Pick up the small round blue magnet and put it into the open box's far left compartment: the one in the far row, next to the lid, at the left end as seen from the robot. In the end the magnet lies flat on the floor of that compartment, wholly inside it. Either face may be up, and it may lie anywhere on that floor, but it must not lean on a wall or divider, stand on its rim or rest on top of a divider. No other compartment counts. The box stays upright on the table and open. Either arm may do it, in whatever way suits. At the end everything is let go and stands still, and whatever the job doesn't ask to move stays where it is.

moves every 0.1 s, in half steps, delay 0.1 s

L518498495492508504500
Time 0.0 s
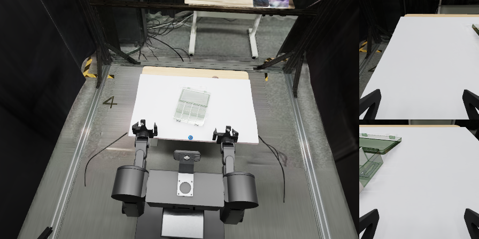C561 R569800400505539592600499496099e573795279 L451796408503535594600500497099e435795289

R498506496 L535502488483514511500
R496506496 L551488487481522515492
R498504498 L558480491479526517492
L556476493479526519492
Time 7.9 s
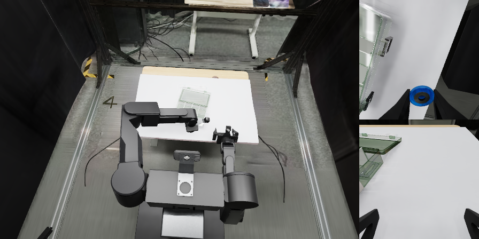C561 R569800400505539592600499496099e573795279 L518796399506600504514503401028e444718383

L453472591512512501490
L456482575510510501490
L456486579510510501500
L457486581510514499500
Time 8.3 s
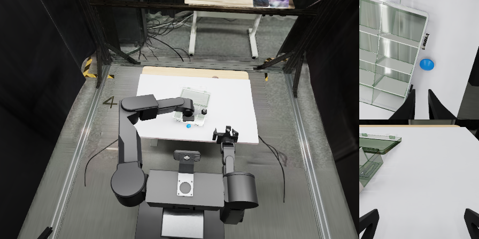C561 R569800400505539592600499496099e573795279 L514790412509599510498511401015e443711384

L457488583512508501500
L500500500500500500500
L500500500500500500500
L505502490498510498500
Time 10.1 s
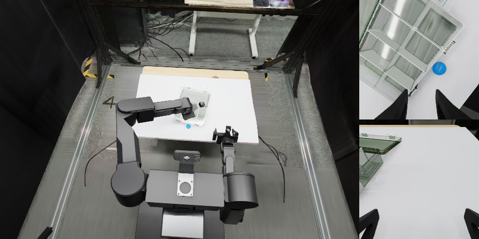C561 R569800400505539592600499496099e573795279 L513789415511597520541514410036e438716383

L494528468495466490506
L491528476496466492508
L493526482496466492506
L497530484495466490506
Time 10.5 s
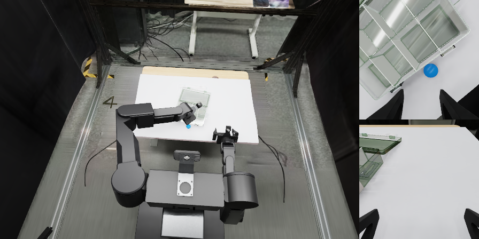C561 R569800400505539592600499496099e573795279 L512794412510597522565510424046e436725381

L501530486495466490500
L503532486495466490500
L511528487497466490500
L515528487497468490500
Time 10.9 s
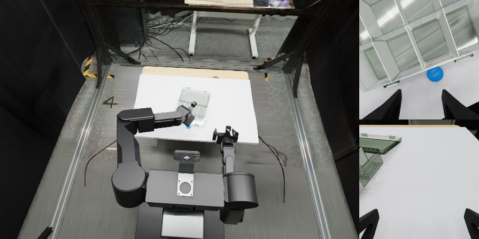C561 R569800400505539592600499496099e573795279 L510798412509597524582506443049e436731380

L515528489495470490500
L510520491496480494500
L506520496498488496500
L504518498500490496500
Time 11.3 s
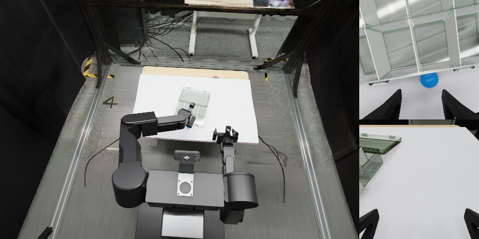C561 R569800400505539592600499496099e573795279 L512802411510596525591502458049e439738378

L504522494498490496500
L506518492496494498500
L506516494
L506518498e504522492
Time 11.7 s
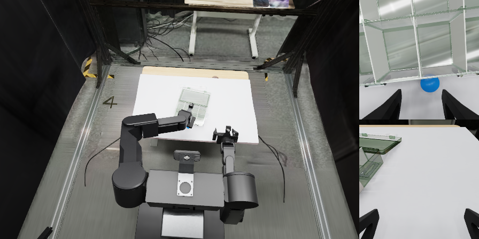C561 R569800400505539592600499496099e573795279 L512804412509596525593501463049e440741377

L504518496e501522490
L504516492
L504506494
L504504496
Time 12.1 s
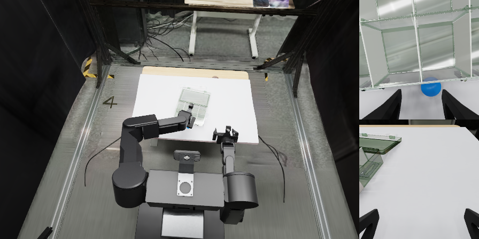C561 R569800400505539592600499496099e573795279 L512806412509596525593501464049e440742376

L504504494
L504504494
L504504494
L504504496
hold
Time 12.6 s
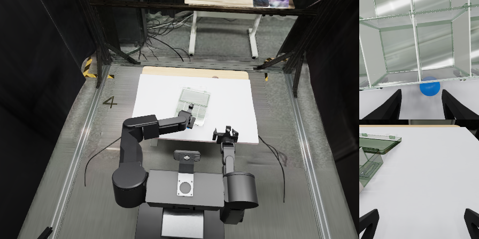C561 R569800400505539592600499496099e573795279 L513807412510596524593500464049e441743376

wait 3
L502504498
L506508494
L508510494
L508512494
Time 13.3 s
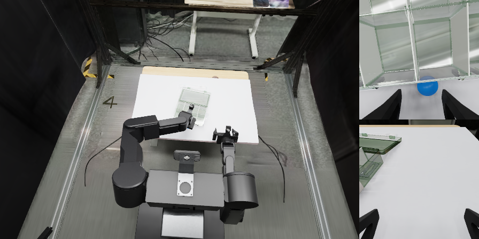C561 R569800400505539592600499496099e573795279 L513808411510597524593499463049e441744376

L506512498
L504512498
L504512498
L502514500
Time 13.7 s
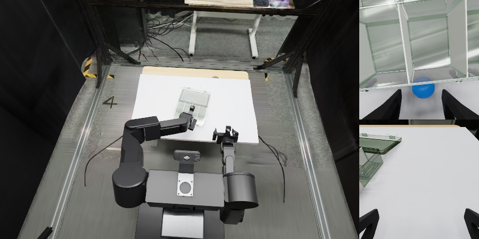C561 R569800400505539592600499496099e573795279 L515810410510597523593499464049e442745375

L500512500
L500510500
L500510502
L502510500
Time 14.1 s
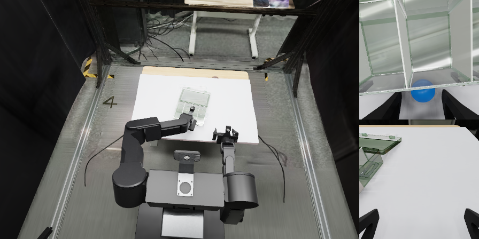C561 R569800400505539592600499496099e573795279 L515812410510597523593499464049e443746375

L500510500
L500508500
L500500500
hold
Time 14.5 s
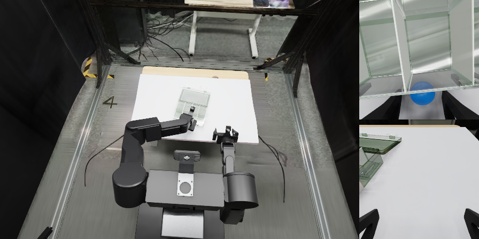C561 R569800400505539592600499496099e573795279 L515812410510597524593499464049e443747375

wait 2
L502500500500500500469
L502500502500500500469
L502500500500500500482
L498500500500500500491
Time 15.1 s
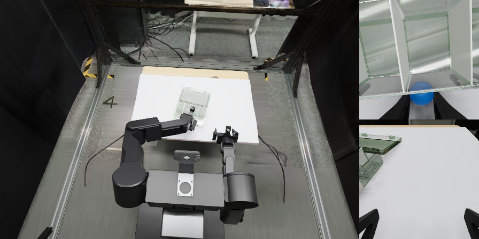C561 R569800400505539592600499496099e573795279 L515812410510597524593499464027e443746375

L498500500500500500491
L498500502500500500491
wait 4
L496488500502508502490
L496474498502516504490
L492456500504528508490
L487436511508534508490
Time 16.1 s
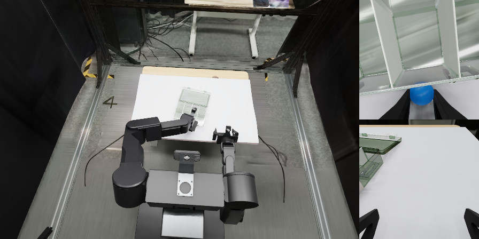C561 R569800400505539592600499496099e573795279 L517810407511597521588500453027e442743376

L475428521510534507490
L473432520511534509490
L475438519511534509490
L477438523509536510490
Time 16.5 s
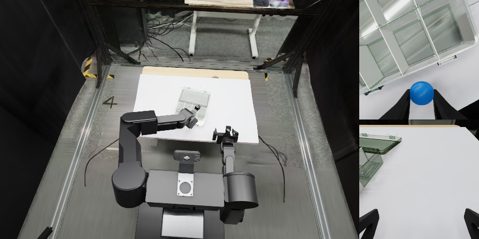C561 R569800400505539592600499496099e573795279 L515799410512597523575506434027e439733379

L472442532509534510490
L466444538509532510490
L463452546509530510490
L461456552509530510490
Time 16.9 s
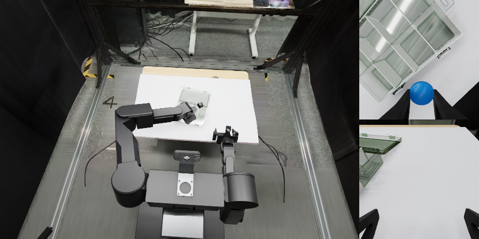C561 R569800400505539592600499496099e573795279 L514789413514596524551513415027e435722381

L456466563507528510490
L454470569507526510490
L454478575509524510490
L454482575511526509490
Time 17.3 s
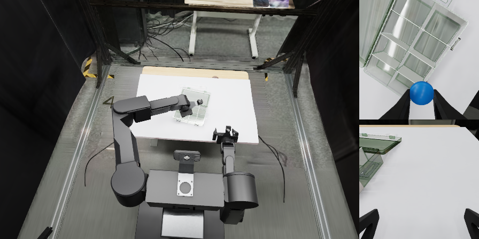C561 R569800400505539592600499496099e573795279 L510784422516596522523518404027e434713382

L456492575511528511490
L464496572509528512490
L472504570509528512490e535488508
L486508565509530510490e547494509
